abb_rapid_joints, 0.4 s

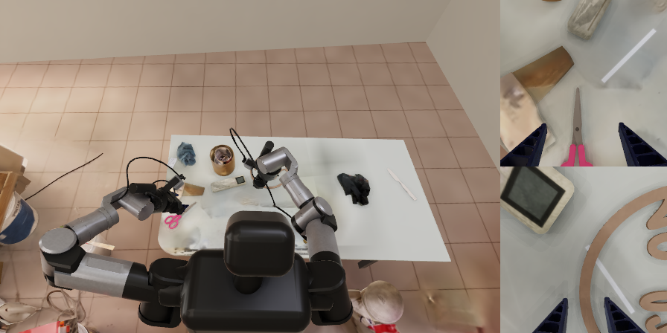R joints -70 -17 34 -48 -49 81 -114, 511 -58 20, 15 21 -97, 83 -55 0, 32. L joints -55 104 -69 -123 97 28 102, 372 268 134, 42 -40 -82, -70 -72 0, 65. Camera -109 4 1286, 49 -1 -87, 1 -100 2
T_ROB_R: MoveAbsJ [-70.1,-17.0,33.5,-48.1,-49.2,81.3,-114.3], vmax, fine, tool0;
T_ROB_R: g_MoveTo 32.3;
T_ROB_L: MoveAbsJ [-55.4,104.3,-68.6,-122.6,97.4,27.8,101.9], vmax, fine, tool0;
T_ROB_L: g_MoveTo 64.7;

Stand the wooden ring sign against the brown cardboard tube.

T_ROB_R: MoveAbsJ [-69.9,-16.3,33.7,-46.3,-49.0,79.9,-115.1], vmax, fine, tool0;
T_ROB_R: g_MoveTo 31.9;
T_ROB_L: g_MoveTo 65.5;
